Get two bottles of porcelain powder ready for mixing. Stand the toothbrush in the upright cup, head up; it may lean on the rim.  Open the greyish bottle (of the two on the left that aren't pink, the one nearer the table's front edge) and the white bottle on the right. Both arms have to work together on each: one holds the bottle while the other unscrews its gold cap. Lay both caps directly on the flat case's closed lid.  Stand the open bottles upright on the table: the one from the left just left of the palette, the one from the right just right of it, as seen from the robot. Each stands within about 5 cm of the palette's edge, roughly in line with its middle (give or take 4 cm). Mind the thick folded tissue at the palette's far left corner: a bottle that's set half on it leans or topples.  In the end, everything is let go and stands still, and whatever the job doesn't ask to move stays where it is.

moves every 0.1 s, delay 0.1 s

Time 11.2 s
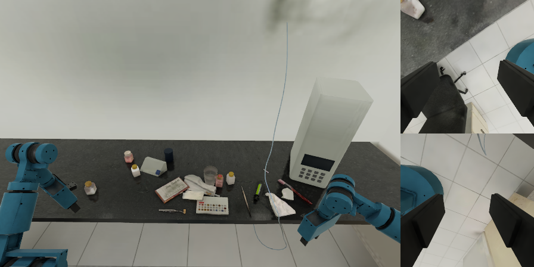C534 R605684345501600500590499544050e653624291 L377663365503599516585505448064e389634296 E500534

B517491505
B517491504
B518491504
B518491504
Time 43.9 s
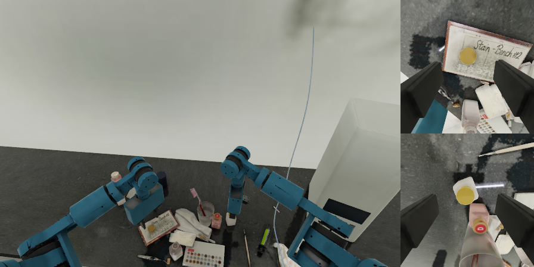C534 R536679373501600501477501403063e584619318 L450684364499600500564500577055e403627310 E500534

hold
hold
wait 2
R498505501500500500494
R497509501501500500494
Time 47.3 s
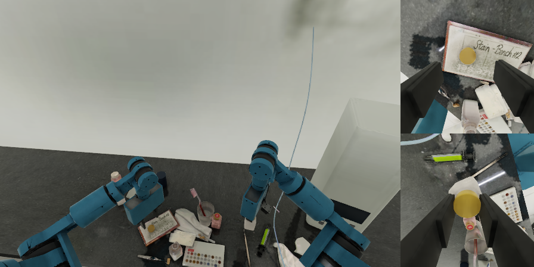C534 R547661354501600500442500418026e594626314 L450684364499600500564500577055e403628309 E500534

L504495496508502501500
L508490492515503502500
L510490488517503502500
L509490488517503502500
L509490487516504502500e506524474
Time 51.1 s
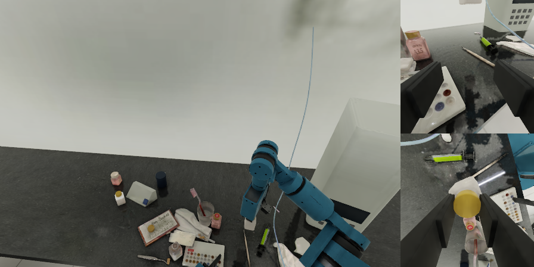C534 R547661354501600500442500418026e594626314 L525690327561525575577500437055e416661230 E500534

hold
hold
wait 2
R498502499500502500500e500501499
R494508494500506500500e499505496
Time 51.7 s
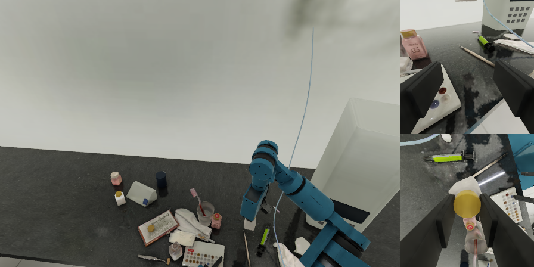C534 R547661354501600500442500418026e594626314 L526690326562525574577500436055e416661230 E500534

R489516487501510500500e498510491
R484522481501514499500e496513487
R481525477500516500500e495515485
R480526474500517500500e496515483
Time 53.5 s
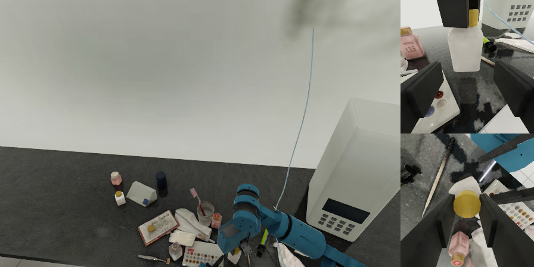C534 R532682335500600501412500453026e591637302 L528692329562526574577500436055e418661234 E500534

R500509500 L507502509
R500507500 L507502508
R500506500 L507502508
R500505500e504498503 L507502508
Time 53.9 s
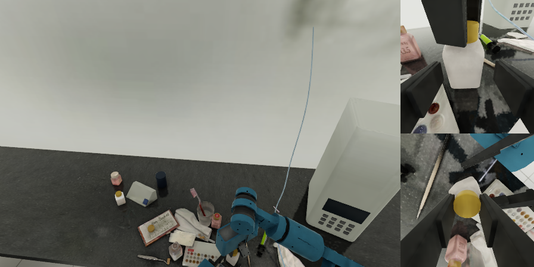C534 R531685335500600501412500452026e591638301 L531693332562526574577500436055e420660238 E500534

R501504500e505497503 L507502509
R501502500 L504501505500501500494
L501499502500501500494e503499497
L500500501500500500489e504499494
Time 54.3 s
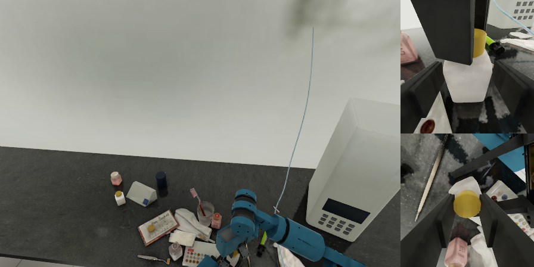C534 R531687335500600501412500452026e592638301 L532694335562526574576500435052e421660242 E500534

L500500501500499500489
L500500500500500500489
L500500500500500500489
R500500500500492500500 L500500500500500500489
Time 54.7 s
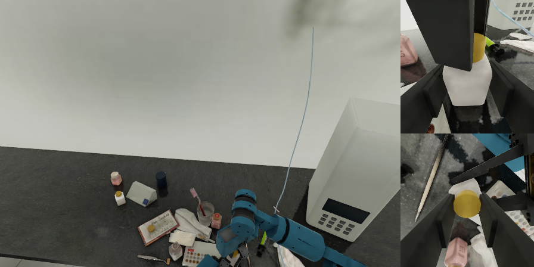C534 R531687335500600501412500452026e593638301 L533693336562526574577500436038e422660241 E500534

R500500500500483500500 L500500500500500500489
R501500501500480500500 L500500500500500500494
R501500501500481500500 L500500500500500500494
R500500500500481499500 L499500501500500500494
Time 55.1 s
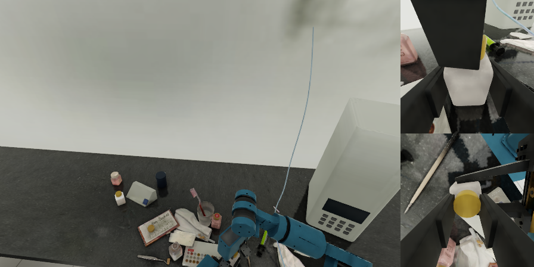C534 R531687335500600501426500433026e594636303 L533694336562526574577500436036e422660241 E500534

R500499500500481499500 L500499500500500500504
R500499501500481500500
R501500501500480500500
R501500500500481500500
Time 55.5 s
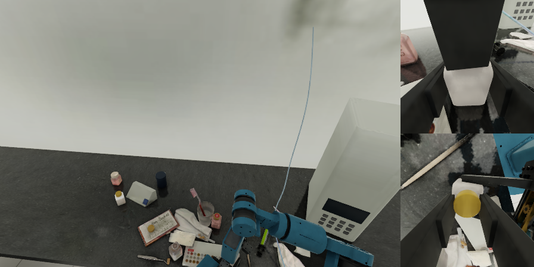C534 R531687335500600500449500414026e596633306 L532694336562526574577500436036e422660241 E500534

R500499500500481500500
R500499500500481500500
R501500501500481500500
R501500501500481500500
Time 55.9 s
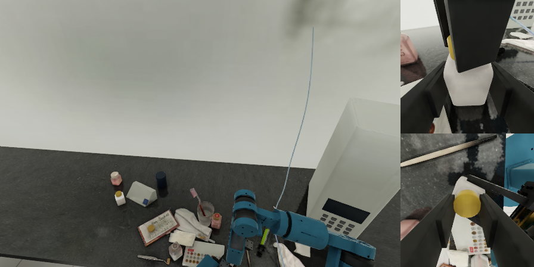C534 R531687335500600500476500403026e598631309 L532694336562526574577500436036e422660241 E500534

R501499500500481500500
R501499500501480500500
R501500501501480500500
R500500500500481500500
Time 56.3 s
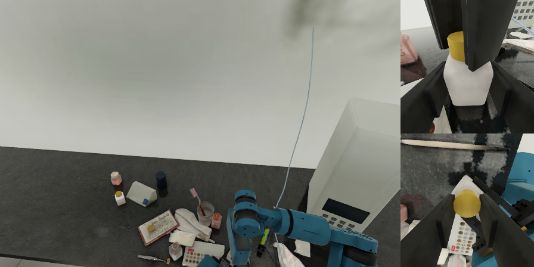C534 R531687335500600500506500400026e600628312 L532694336562526574577500436036e422660241 E500534

R500499500500481499500
R501498501500481500500
R501498501500481500500
R501499500500481500500
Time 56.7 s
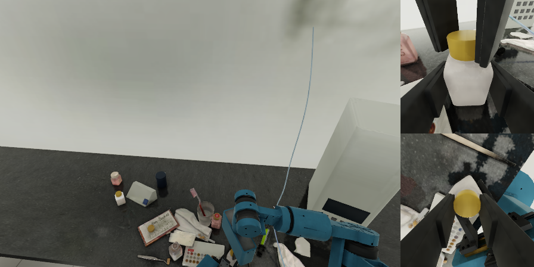C534 R531687334500600500535500406026e602625314 L532694336562526574577500436036e422660241 E500534

R500499500500481500500
R500498501500481500500
R501498500500481500500
R501498500501481500500
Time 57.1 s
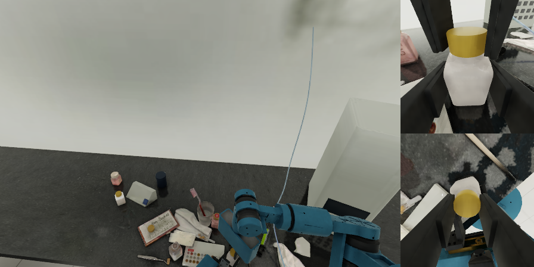C534 R531687334500600500561500421026e603622316 L532694336562526574577500436036e422660241 E500534

R501499501501481500500e500499500
R501499501500480500500e499501499
R500499499500481500500
R500496500500485500500
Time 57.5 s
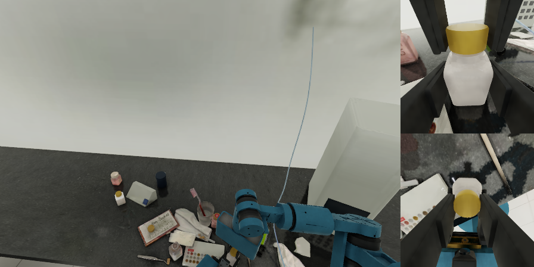C534 R531686334500600500582500442026e603621317 L532694336562526574577500436036e422660241 E500534

R500493500500488499500
R500490501500493500500 L500500500500500500527
R500489500e497504498 L500500500500500500527
R500489500e495506496 L500500500500500500517
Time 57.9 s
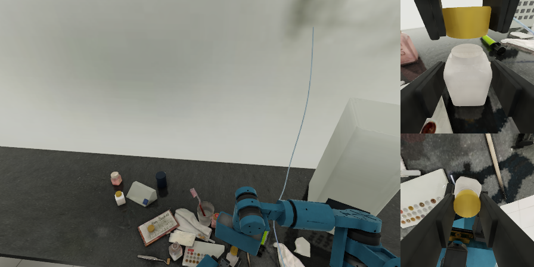C534 R532683335500600500589500455026e603619319 L532694336562526574577500436053e423660241 E500534

R498490499
R492481514 L498485498
R485473527 L496471496
R481470533e471483513 L495468494
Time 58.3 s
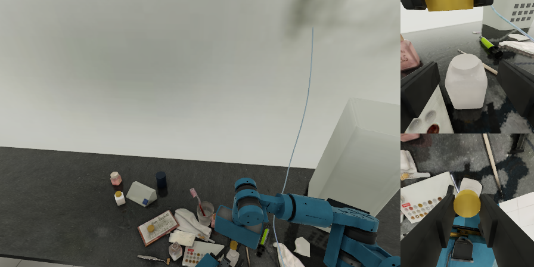C534 R529677338500600500589500455026e600617320 L532690335563526574576502435063e424659237 E500534

R481470533e468485510 L494468494e500499482
R479470530 L497469496e488504505
R480469531 L501471497
R488481519 L501483499
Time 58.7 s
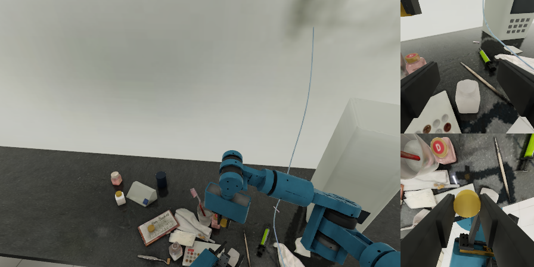C534 R521664351500600500589500455026e589609325 L531677333562526574577500436063e425659229 E500534

R496494505e492499499 L501495500
Re496505497
hold
hold
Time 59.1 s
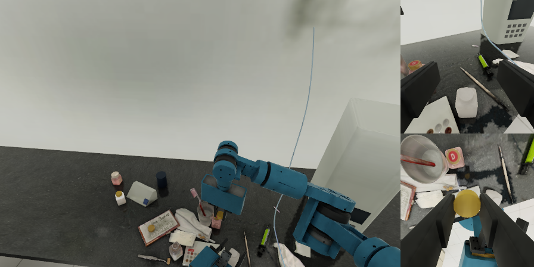C534 R519661354500600500589500455026e585606326 L531673333563526574576500435063e424659231 E500534

hold
B503504505
B505508509
B508512513
B510515515
B511516516
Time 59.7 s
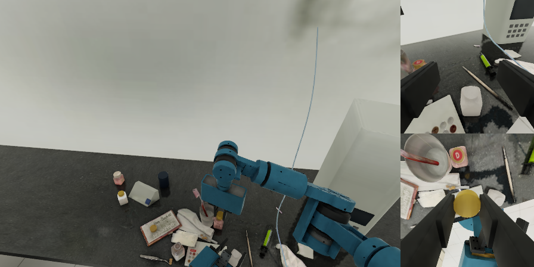C534 R518661355500600500589500455026e584606326 L530673333562526574576500435063e424659231 E500534

B511516516
B511516517
B511516517
B511516517
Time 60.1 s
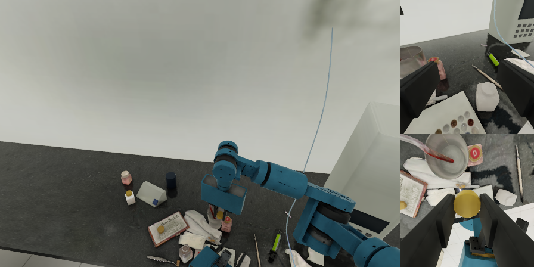C534 R517661357500600500590500456026e583606329 L529673336562526574577500436063e423660233 E500534

B511516517
B511516516
B511516516
B511516516
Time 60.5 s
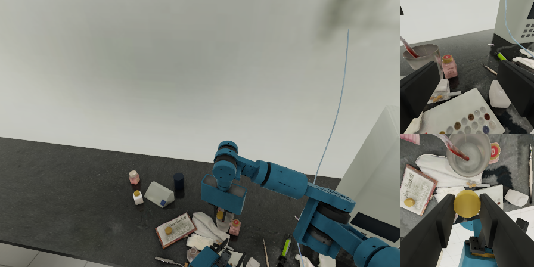C534 R519661353500600500590500457026e585607326 L531674332561526575577500437063e426660227 E500534

B511515517
B512515517
B512515517
B511516517
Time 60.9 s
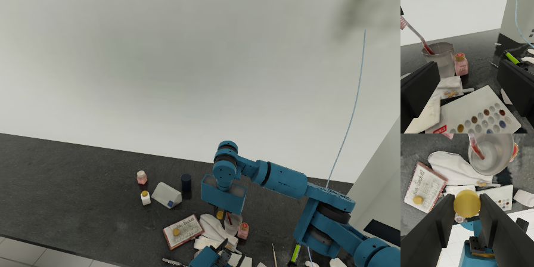C534 R515661350500600500590500456026e581606323 L528673329562526574577500436063e422659226 E500534

B511516517
B511516517
B511516516
B511515516
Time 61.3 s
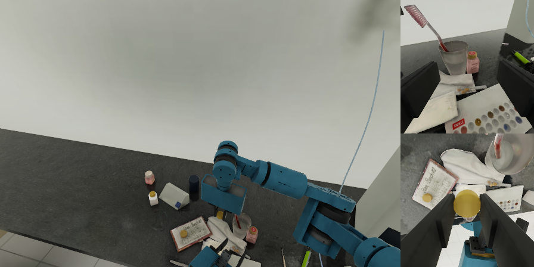C534 R518660352500600500590500456026e584606324 L530673330562526575577500436063e425659227 E500534

B511515516
B511515517
B511515517
B511516517
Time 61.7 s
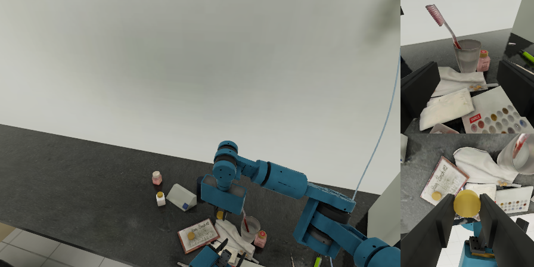C533 R521661355500600500590500457026e587606327 L533673333561526575577500437063e428659229 E500534

B511516517
B511516517
B509511512
B506507507
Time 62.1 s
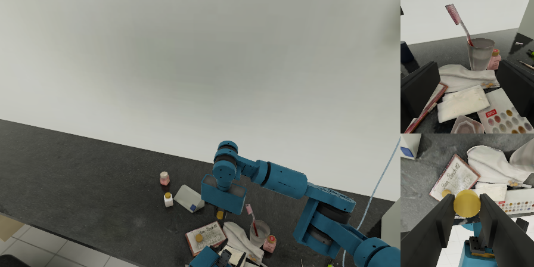C534 R521664352500600500590500456026e587609324 L533676331562526574577500436063e427662228 E500534

hold
hold
hold
hold
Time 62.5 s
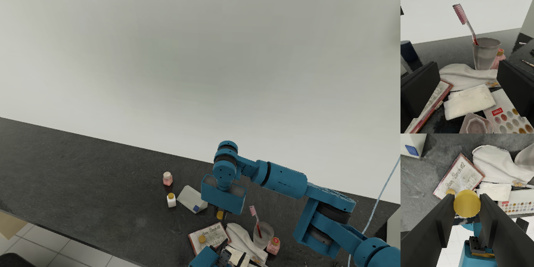C533 R517656356500600500590500456026e583602327 L529668334562526574577500436063e423654231 E500534

hold
R500509501500498500500e499504498
R498532503500493500500e498515492
R498556503499488500500e496526485
R500568500499485500500e496531480
R503564497500485499500e497529480
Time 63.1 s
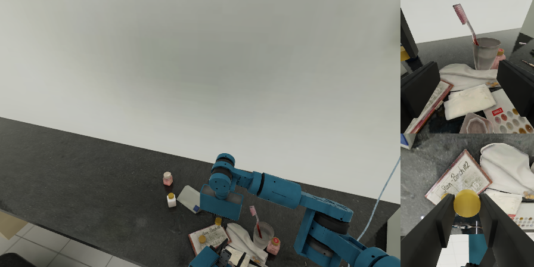C533 R516672357499600500595501469026e582608324 L529668334562526574577500436063e423654231 E500534

R504544496500490499500e498519486
R502518496500496500500e499508494
R501504499
R500500500
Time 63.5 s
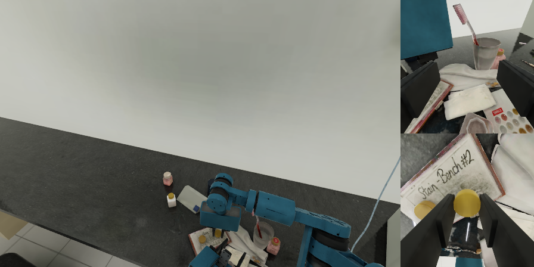C533 R517687356500600500598500481026e581615318 L529668334562526574577500436063e423654231 E500534

hold
hold
R500504501
R501508502
R502509502
